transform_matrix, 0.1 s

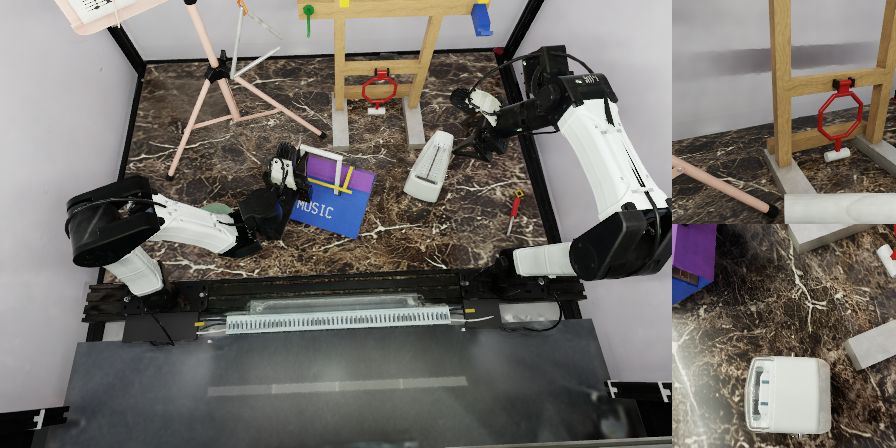R 272 -284 225, 26 58 -77, 91 -41 0, 74. L 262 58 193, 93 -36 1, -36 -93 0, 11. Camera -189 -3 878, 38 -1 -92, -4 -100 -1
right matrix: 0.321 0.910 0.263 0.272 0.699 -0.415 0.583 -0.284 0.639 -0.003 -0.769 0.225; gripper: 0.074
left matrix: -0.009 -0.363 0.932 0.262 0.003 -0.932 -0.363 0.058 1.000 -0.001 0.010 0.193; gripper: 0.011

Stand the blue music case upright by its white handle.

right matrix: 0.320 0.910 0.264 0.272 0.698 -0.414 0.583 -0.284 0.640 -0.002 -0.768 0.225; gripper: 0.075
left matrix: -0.017 -0.364 0.931 0.252 0.006 -0.931 -0.364 0.067 1.000 -0.001 0.018 0.193; gripper: 0.000
